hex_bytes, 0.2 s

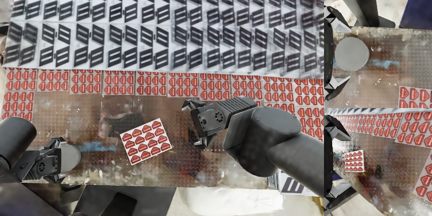R 93 620 32, -34 93 -11, 32 0 -95, 106. L -340 716 -77, 0 100 0, -6 0 100, 106. Camera 756, 1 99 14, 100 -1 0

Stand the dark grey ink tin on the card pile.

7FE8017FC8008008000007F180C7F880080080000C
